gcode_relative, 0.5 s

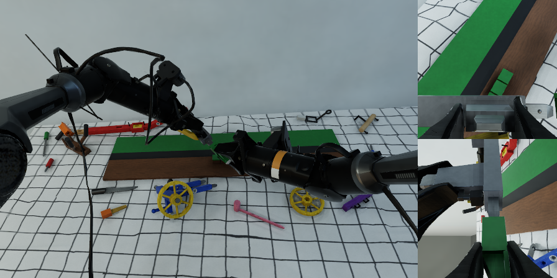R 380 19 133, 55 79 -25, 2 -31 -95, 15. L 450 81 163, 26 -67 -69, -87 -47 14, 31. Camera -9 26 550, 72 3 -70, 0 -100 -5

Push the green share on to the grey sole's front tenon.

T1 G91 G1 X0.0 Y1.7 Z0.4 A-0.1 B0.1 C-0.2 S0.0
T2 G91 G1 X0.0 Y0.0 Z0.0 A0.0 B0.0 C0.0 S20.7
